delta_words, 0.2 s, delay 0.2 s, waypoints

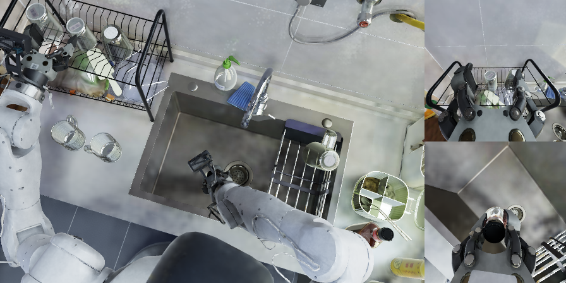R -6 1158 211, -32 81 49, 83 0 55, 32. L -368 768 481, 29 2 96, 96 1 -29, 81. Camera 1173, 0 96 27, 100 0 0

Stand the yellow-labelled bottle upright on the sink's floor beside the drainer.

R right 0 open 25 L right 0 open 1
